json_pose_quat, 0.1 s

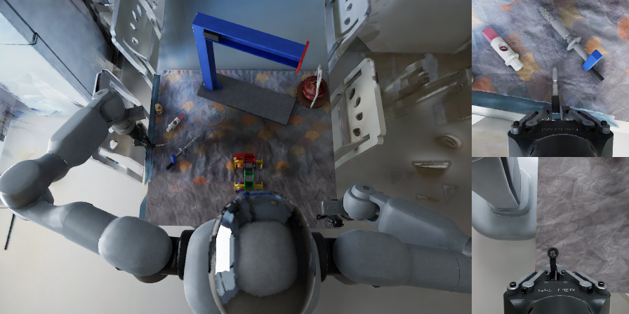R 146 -290 54, 0 8 -100, 100 3 0, 10. L 418 387 45, -7 -21 -98, -97 -21 11, 15. Camera -8 28 1217, 31 1 -95, 2 -100 -1
{"right": {"position": [0.146, -0.290, 0.054], "rotation": [0.028, -0.697, -0.716, -0.028], "gripper": 0.010}, "left": {"position": [0.418, 0.387, 0.045], "rotation": [0.103, 0.776, -0.621, 0.038], "gripper": 0.015}}

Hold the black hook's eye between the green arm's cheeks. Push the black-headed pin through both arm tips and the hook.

{"right": {"position": [0.155, -0.272, 0.067], "rotation": [0.058, -0.715, -0.696, -0.044], "gripper": 0.000}, "left": {"position": [0.410, 0.362, 0.059], "rotation": [0.119, 0.767, -0.629, 0.037], "gripper": 0.000}}
